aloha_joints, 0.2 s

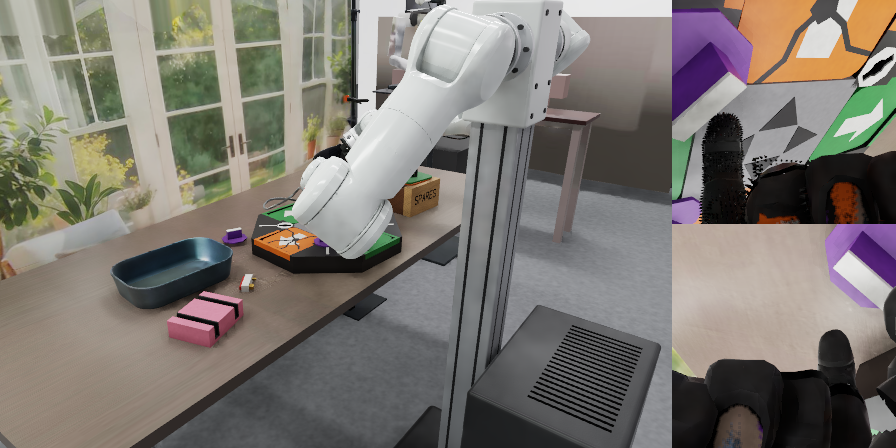R joints -49 -59 47 -55 -94 -39 -7, 587 -205 62, -2 0 -100, -77 -63 1, 28, tips -9 -136 194, 3 -159 189, 0 -131 118, 8 -123 102, 20 -127 101. L joints 74 -42 -36 -111 84 -12 -15, 366 64 68, 0 0 -100, 74 -67 0, 34, tips -34 139 191, -17 172 186, -19 132 96, -3 134 89, 8 132 78. Camera -325 938 550, 56 -73 -38, -79 -61 0
[1.292, -0.731, -0.636, -1.933, 1.466, -0.202, -0.258, 0.37, -0.034, 0.139, 0.191, -0.017, 0.172, 0.186, -0.019, 0.132, 0.096, -0.003, 0.134, 0.089, 0.008, 0.132, 0.078, -0.860, -1.031, 0.816, -0.959, -1.643, -0.673, -0.128, 0.32, -0.009, -0.136, 0.194, 0.003, -0.159, 0.189, 0.000, -0.131, 0.118, 0.008, -0.123, 0.102, 0.020, -0.127, 0.101]

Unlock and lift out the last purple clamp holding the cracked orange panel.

[1.295, -0.738, -0.630, -1.915, 1.475, -0.197, -0.247, 0.40, -0.034, 0.139, 0.191, -0.017, 0.172, 0.186, -0.019, 0.132, 0.096, -0.003, 0.134, 0.089, 0.008, 0.132, 0.078, -0.860, -1.031, 0.816, -0.959, -1.643, -0.673, -0.128, 0.35, -0.009, -0.136, 0.194, 0.003, -0.159, 0.189, 0.000, -0.131, 0.118, 0.008, -0.123, 0.102, 0.020, -0.127, 0.101]
